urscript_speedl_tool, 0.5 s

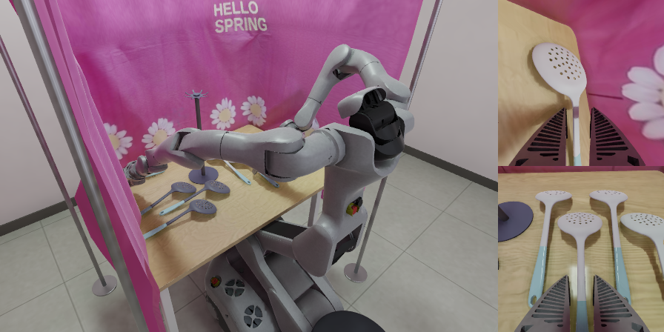R 46 870 1234, -35 85 40, 75 0 66, 43. L -563 851 1135, -58 62 53, -29 -76 58, 42. Camera 897, 0 57 83, 100 0 0

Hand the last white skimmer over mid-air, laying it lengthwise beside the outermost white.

speedl(in_tool([-0.002, 0.001, 0.001, 0.00, 0.00, 0.00]), a=5) # right
rq_move(162) # right
speedl(in_tool([-0.002, -0.008, 0.012, 0.00, 0.00, 0.00]), a=5) # left
rq_move(162) # left
